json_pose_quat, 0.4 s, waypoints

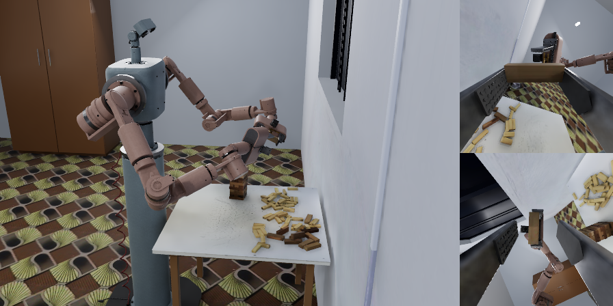R 533 -83 373, 39 90 -19, -41 -1 -91, 56. L 540 -14 369, -1 -100 0, -90 1 43, 69. Camera 562 -1776 946, -10 93 -34, 99 10 0
{"right": {"position": [0.533, -0.083, 0.373], "rotation": [0.636, -0.712, 0.297, -0.011], "gripper": 0.056}, "left": {"position": [0.540, -0.014, 0.369], "rotation": [0.600, 0.595, -0.380, 0.378], "gripper": 0.069}}

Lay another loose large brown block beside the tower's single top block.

{"right": {"position": [0.550, -0.061, 0.287], "rotation": [0.551, -0.809, 0.173, -0.105]}, "left": {"position": [0.541, -0.014, 0.369], "gripper": 0.060}}
